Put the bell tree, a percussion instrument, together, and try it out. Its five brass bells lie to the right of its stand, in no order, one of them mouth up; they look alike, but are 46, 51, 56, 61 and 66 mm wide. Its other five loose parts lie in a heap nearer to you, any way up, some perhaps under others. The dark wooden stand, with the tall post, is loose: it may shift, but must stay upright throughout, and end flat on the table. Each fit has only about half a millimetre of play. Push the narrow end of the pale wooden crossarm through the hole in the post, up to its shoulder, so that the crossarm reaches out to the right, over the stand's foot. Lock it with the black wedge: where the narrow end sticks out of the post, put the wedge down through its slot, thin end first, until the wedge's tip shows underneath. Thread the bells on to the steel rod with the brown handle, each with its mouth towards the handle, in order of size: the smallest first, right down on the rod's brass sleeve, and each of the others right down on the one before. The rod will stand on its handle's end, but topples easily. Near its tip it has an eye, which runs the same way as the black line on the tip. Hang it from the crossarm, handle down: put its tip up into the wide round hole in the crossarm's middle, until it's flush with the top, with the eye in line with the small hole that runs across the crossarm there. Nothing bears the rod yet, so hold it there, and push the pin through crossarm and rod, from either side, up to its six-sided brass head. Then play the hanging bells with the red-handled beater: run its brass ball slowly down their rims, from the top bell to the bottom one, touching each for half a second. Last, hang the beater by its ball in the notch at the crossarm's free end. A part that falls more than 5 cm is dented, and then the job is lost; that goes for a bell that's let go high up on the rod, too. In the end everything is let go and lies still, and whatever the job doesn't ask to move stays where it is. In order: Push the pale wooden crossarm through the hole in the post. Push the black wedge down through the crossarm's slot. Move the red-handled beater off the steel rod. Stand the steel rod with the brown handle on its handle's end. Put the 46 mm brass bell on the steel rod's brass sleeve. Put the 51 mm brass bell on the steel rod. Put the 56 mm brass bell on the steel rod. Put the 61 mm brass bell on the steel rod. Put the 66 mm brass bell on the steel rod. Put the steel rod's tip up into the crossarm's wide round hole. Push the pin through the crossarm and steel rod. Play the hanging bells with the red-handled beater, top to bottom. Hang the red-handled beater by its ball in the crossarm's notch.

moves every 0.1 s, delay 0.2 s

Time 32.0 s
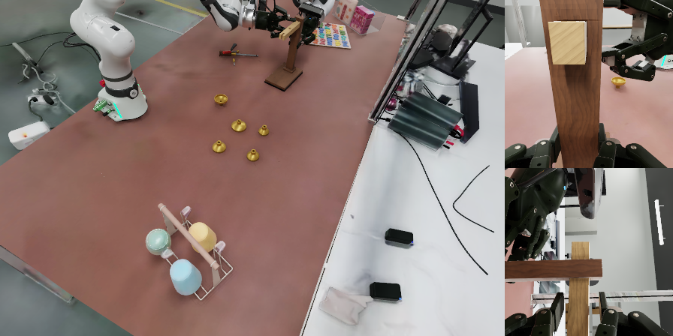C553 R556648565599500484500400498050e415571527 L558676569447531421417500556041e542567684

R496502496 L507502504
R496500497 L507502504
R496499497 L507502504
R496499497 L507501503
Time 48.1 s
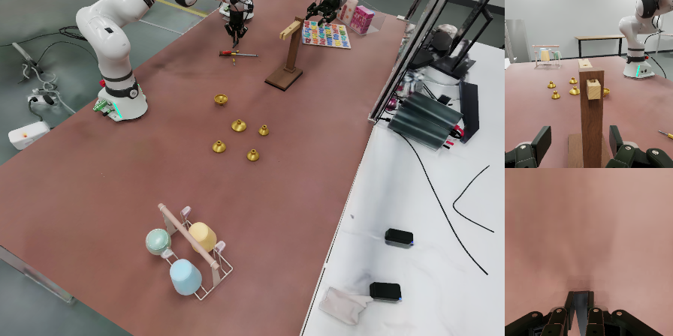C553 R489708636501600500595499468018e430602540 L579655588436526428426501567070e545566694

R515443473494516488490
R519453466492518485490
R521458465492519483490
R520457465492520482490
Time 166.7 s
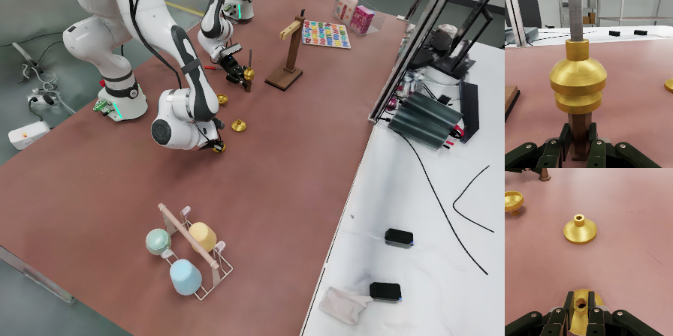C553 R478709437541570558582500443020e413562456 L507710531567533434430499428025e494594643

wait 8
R499496501
R499492501
R499473501
R499454502
R504443522500498501490
R506436542501496501490
R504440556502495502490
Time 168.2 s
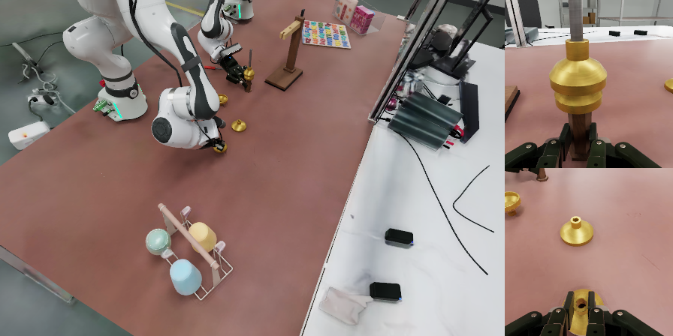C553 R481705436542571557582497443020e411560458 L507710531567533434430499428025e494594643

R499448562502494503490
R494456559502495503490
R490468542501497503490
R490471538501497503490
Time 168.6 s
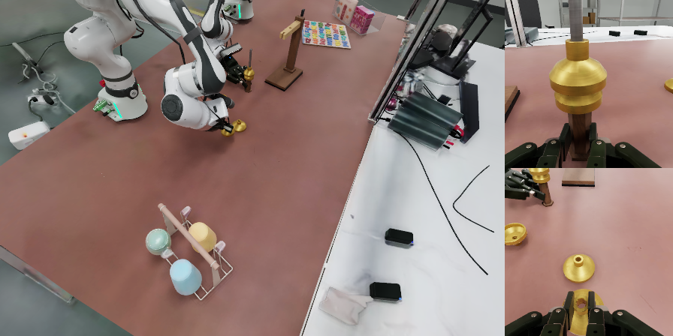C553 R487692451540570559585497447020e404555466 L507710531567533434430499428025e494594643

R492470538501497503490
R495467543501497503490
R494471536500498503490
R494469538500498503490
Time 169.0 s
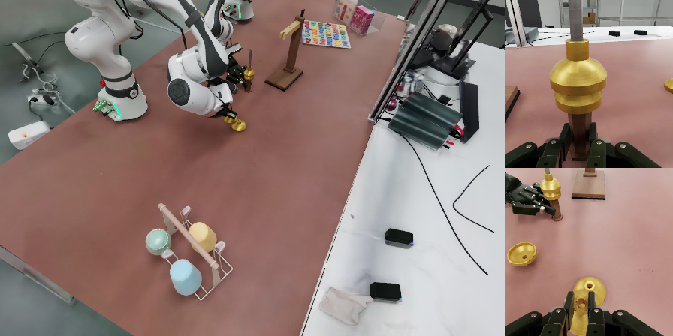C553 R489687461538570561587497450020e399552471 L507710531567533434430499428025e494594643

R494468540500498503490
R496466544500497502490
R494470535
R494469536500498502490
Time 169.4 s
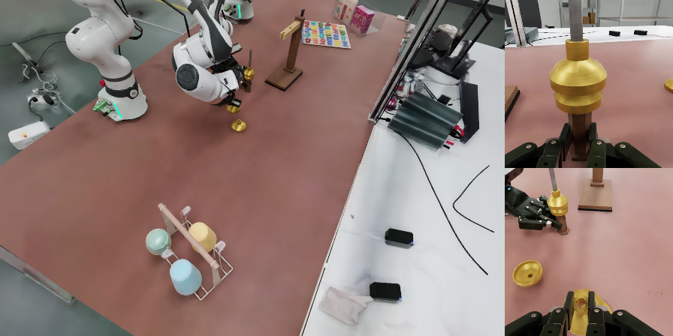C553 R492681471535570562588498453020e396550476 L507710531567533434430499428025e494594643

R495469537
R497467541501498502490
R495471534
R496471536500499502490
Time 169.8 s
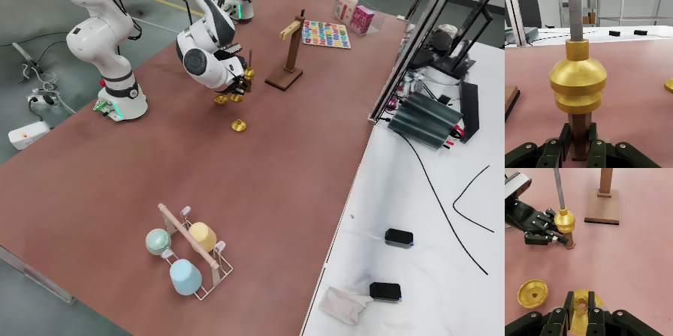C553 R494676482533570563590498456020e392549479 L507710531567533434430499428025e494594643

R497470537500499502490
R498467541500499502490
R497471533
R499469534501499501490
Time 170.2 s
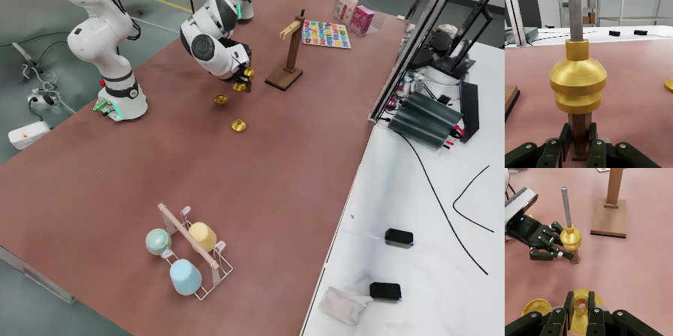C553 R496671492530571564591498459020e389549482 L507710531567533434430499428025e494594643

R501468535501499501490
R503466539501499501490
R502469532
R503468533501499501490
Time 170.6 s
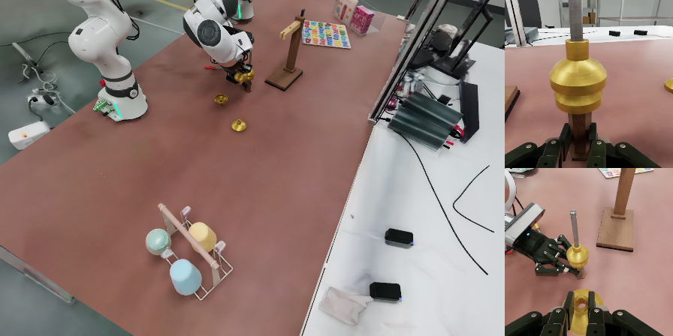C553 R498666502528571564593498462020e386548485 L507710531567533434430499428025e494594643

R503469531
R503470530502500501490
R502472527501500501490
R501474523
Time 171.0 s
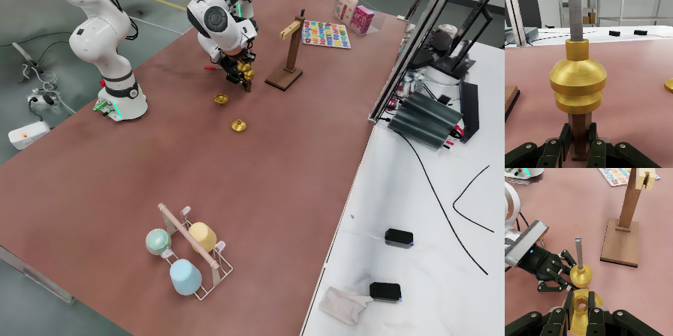C553 R501661512526571565594498465020e385548487 L507710531567533434430499428025e494594643

R500476519501501502490
R498478515
R497479512501501502490
R497480510
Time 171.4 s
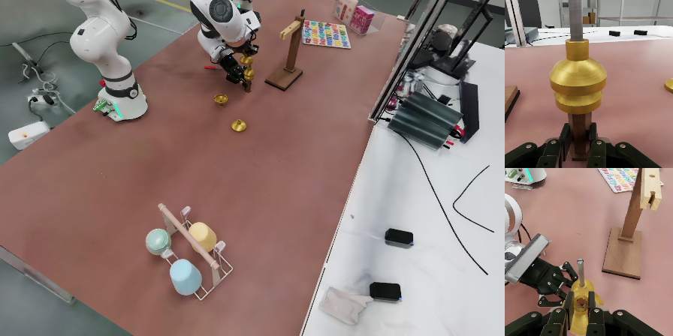C553 R502657518525571566594498466020e385548487 L507710531567533434430499428025e494594643

R496481509
R496481509501500501490
R496482509
R495483507
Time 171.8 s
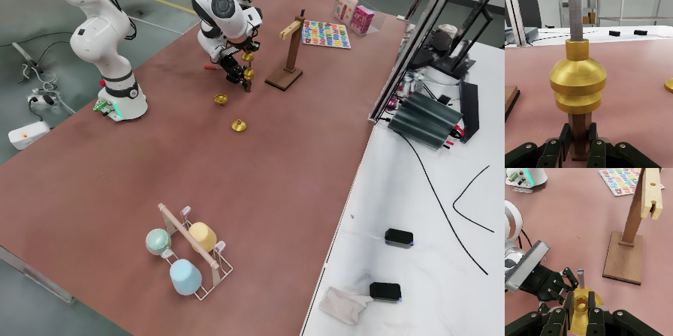C553 R503656521525571566594498467020e385548488 L507710531567533434430499428025e494594643

R495484505
R494485503
R494486502
R494486502501502502490
